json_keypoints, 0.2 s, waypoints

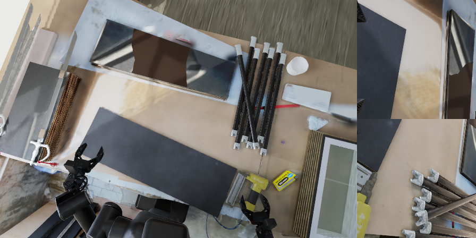R 259 -443 130, 74 31 -60, 37 -93 -3, 103. L 237 508 154, 82 10 -56, 12 -99 0, 91. Camera 417 52 1190, 11 4 -99, 31 -95 0
{"right": {"points": [170.1, -480.3, 201.6, 235.9, -386.1, 131.1, 281.3, -500.4, 128.0]}, "left": {"points": [137.6, 495.2, 220.9, 243.3, 452.3, 153.8, 229.8, 562.9, 154.3]}}

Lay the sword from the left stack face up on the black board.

{"left": {"points": [119.3, 514.5, 231.9, 229.6, 527.5, 165.8, 179.7, 609.3, 168.1]}}
